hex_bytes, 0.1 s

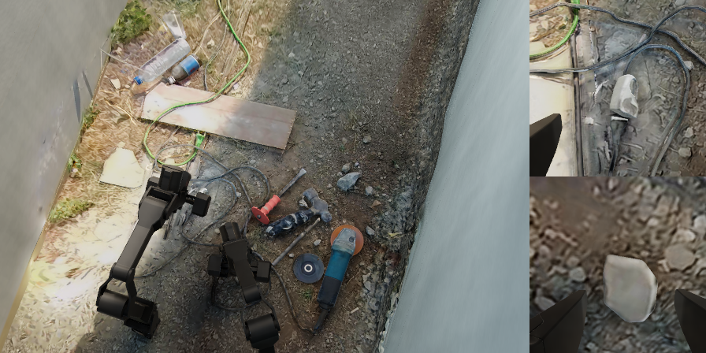R -75 1732 448, 0 100 0, 99 0 -13, 50. L -233 1562 652, 20 82 54, 94 0 -35, 85. Camera 1764, 0 91 41, 100 0 0

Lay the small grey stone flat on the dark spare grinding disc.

8067F583B8008008006C2800800800800800800000
